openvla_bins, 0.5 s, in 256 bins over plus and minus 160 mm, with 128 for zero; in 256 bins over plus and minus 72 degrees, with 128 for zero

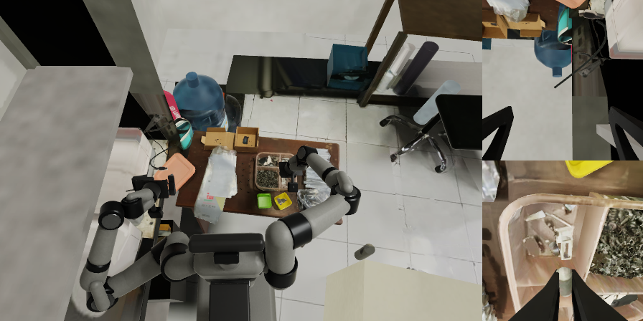R 214 69 1342, -8 37 92, -100 0 -9, 10. L -289 59 995, -1 -40 92, -100 2 0, 89. Camera 1281, 0 -47 -88

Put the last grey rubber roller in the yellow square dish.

128 128 128 128 128 128 0 128 128 128 128 128 128 253
